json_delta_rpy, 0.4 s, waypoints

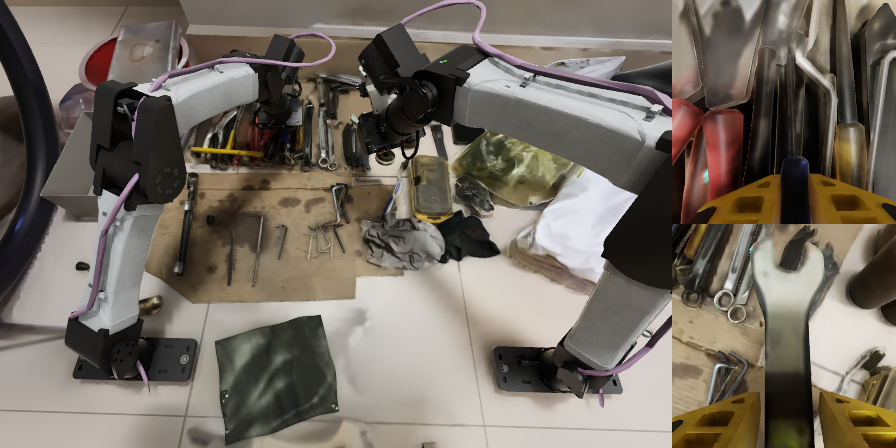R 389 -59 156, 46 20 -86, 40 -92 0, 29. L 537 150 44, 46 2 -89, 3 -100 -1, 14. Camera -32 2 617, 46 2 -89, 3 -100 -1

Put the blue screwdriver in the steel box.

{"right": {"position": {"x": 0.0, "y": -0.1, "z": -0.1}, "rotation": {"roll": 0.1, "pitch": 0.0, "yaw": 0.0}, "grip": 0.00}, "left": {"position": {"x": -18.1, "y": 1.5, "z": 57.3}, "rotation": {"roll": 0.5, "pitch": 1.0, "yaw": 0.0}, "grip": 0.00}}
